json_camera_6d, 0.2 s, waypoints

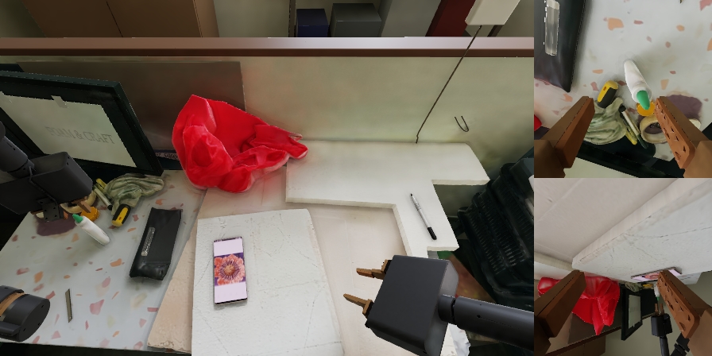R 174 206 490, -56 12 82, -58 65 -49, 50. L -434 75 573, 2 61 80, -94 28 -18, 41. Base. Camera 646, -3 -61 -79
{"right": {"position": [0.174, 0.206, 0.490], "rotation": [0.591, 0.751, 0.295, -0.580, 0.650, -0.491], "gripper": 0.050}, "left": {"position": [-0.434, 0.075, 0.573], "rotation": [0.333, 0.745, -0.578, -0.943, 0.279, -0.183], "gripper": 0.041}, "base": [0.000, 0.000, 0.000]}

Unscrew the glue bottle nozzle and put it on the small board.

{"right": {"position": [0.174, 0.206, 0.490], "rotation": [0.591, 0.751, 0.295, -0.580, 0.649, -0.491], "gripper": 0.050}, "left": {"position": [-0.452, 0.072, 0.575], "rotation": [0.336, 0.744, -0.577, -0.942, 0.280, -0.187], "gripper": 0.042}, "base": [0.000, 0.000, 0.000]}
